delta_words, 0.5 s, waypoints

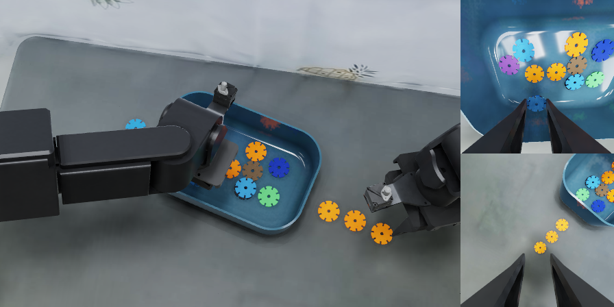R 221 931 237, -38 90 -21, -33 8 94, 38. L -46 986 320, 1 100 -1, 90 -1 -44, 29. Camera 1030, 0 94 33, 100 0 0

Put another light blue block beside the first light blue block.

R right 0 open 1 L left 59 up 60 away 43 tipaway 2 cw 14 tipleft 2 close 4
